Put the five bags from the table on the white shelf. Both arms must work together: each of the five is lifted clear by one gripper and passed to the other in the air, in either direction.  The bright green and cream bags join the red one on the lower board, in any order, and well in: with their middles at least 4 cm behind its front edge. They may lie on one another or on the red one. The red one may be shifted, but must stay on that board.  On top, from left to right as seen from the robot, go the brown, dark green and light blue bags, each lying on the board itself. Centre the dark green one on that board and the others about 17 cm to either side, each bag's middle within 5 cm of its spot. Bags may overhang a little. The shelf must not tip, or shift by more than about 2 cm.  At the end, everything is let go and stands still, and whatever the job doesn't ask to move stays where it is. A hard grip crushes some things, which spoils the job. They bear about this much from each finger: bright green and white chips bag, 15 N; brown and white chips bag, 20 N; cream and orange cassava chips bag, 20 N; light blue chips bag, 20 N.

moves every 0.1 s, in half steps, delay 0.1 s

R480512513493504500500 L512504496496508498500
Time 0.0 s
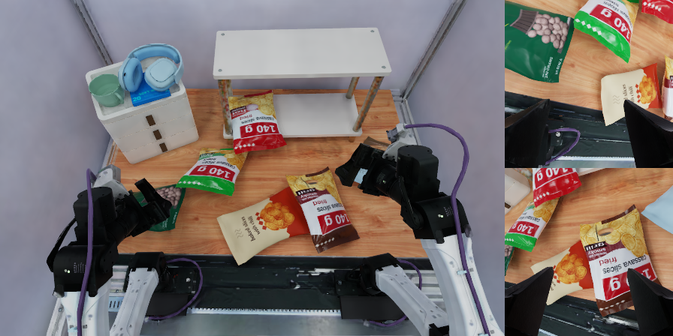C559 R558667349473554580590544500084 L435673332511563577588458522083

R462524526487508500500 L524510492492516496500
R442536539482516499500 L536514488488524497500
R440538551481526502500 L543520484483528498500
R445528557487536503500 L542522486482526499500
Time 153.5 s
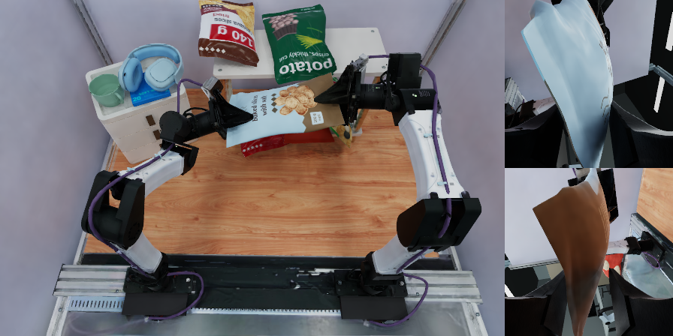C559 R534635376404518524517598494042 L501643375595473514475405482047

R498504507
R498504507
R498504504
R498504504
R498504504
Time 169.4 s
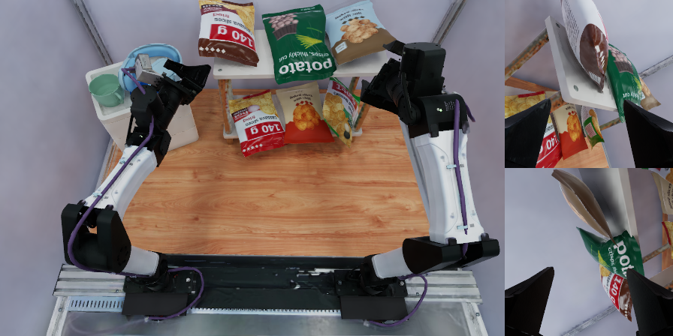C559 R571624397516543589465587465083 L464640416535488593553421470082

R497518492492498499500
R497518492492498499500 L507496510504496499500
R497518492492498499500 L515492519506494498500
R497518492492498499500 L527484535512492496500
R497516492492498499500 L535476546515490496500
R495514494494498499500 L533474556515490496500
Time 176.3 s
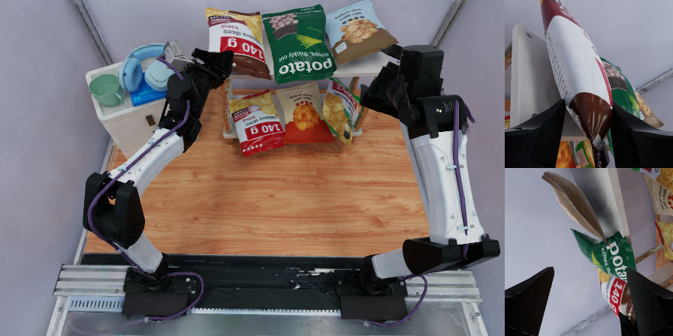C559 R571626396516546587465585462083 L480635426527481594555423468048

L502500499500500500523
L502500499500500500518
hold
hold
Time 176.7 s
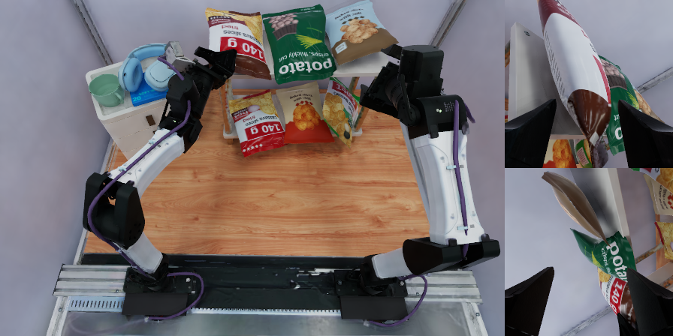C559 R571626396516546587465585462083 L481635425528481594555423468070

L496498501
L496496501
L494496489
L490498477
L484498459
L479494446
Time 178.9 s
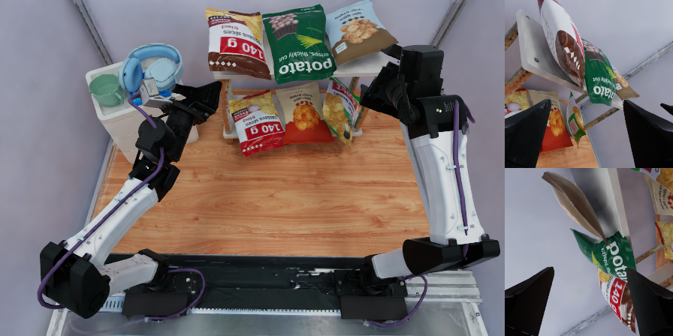C559 R571626396516546587465585462083 L472632393530476593553424463082

L497526510491494502500
L498526514491494502500
L495526516491494502500
L495522516492494503500
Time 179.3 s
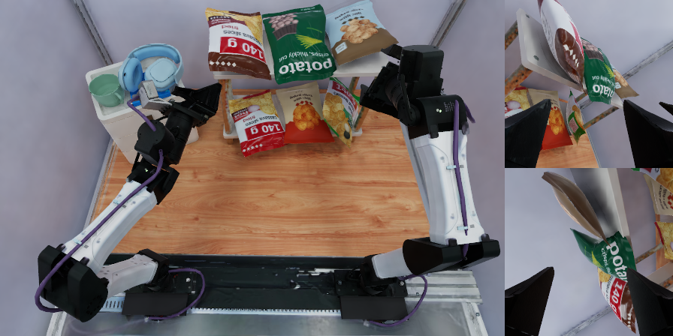C559 R571626396516546587465585462083 L472632392530477593553423464082

L497520515492496503500
L497520515492496503500
L497520515491496502500
L497520515493496500500
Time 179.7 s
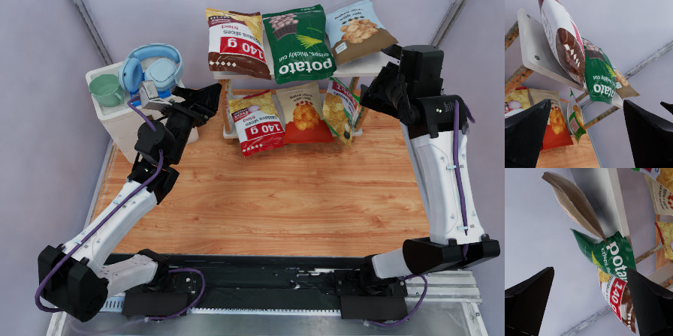C559 R571626396516546587465585462083 L472633392529477593554424464082

L497520515493496500500
L497518515493496500500
L497518515493496500500
L497518515493496500500
L497518515493496500500
L497518515493496500500
L497518515493496500500
L498516514493496500500
L499514511496498501500
L500508507
hold
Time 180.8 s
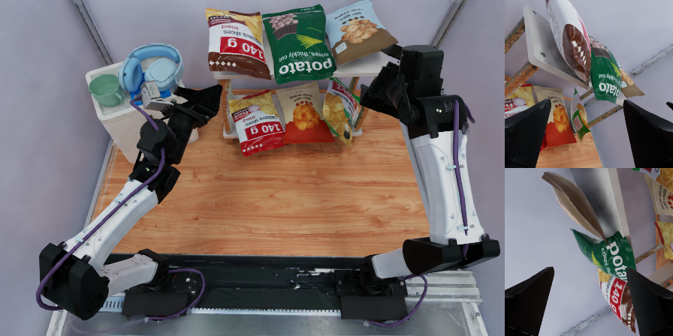C559 R571626396516546587465585462083 L472635393529480594555423467082

hold
hold
hold
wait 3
L500496500
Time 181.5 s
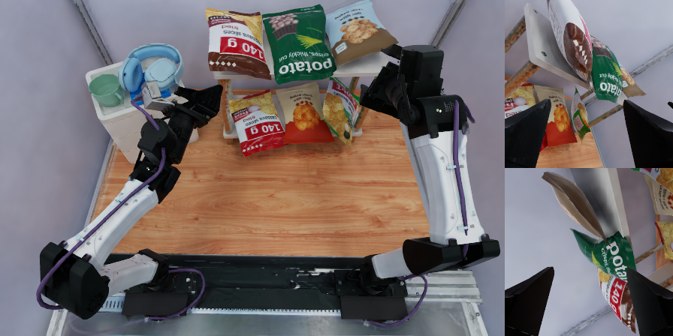C559 R571626396516546587465585462083 L472636394529480594555423467082

L500496500
L500496500
L500496500
L499496498
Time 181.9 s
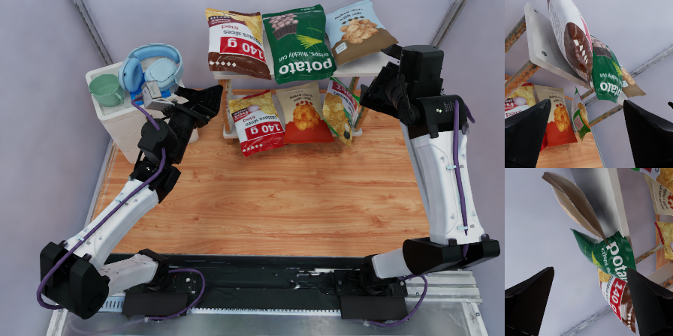C559 R571626396516546587465585462083 L472636394529481594555423467082

L499494498
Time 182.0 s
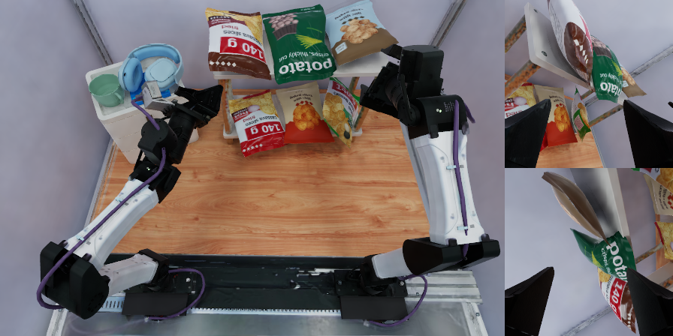C559 R571626396516546587465585462083 L472636394529481594555423467082

done
